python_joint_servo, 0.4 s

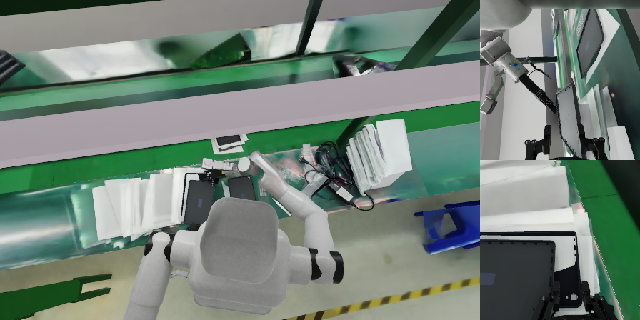R joints 36 9 -59 -92 3 41 48, 331 184 116, -1 75 -66, 100 7 6, 28. L joints 84 7 -16 -113 102 -25 59, 93 208 111, 87 -48 -10, -9 4 -99, 36. Camera -4 13 1210, 36 2 -93, 10 -99 2
right.servo_j([0.632, 0.158, -1.035, -1.604, 0.055, 0.713, 0.836])
right.gripper.move(0.028)
left.servo_j([1.463, 0.116, -0.279, -1.980, 1.777, -0.432, 1.036])
left.gripper.move(0.036)

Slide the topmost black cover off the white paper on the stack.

right.servo_j([0.648, 0.163, -1.028, -1.600, 0.065, 0.716, 0.860])
right.gripper.move(0.030)
left.servo_j([1.453, 0.116, -0.270, -1.956, 1.788, -0.421, 1.056])
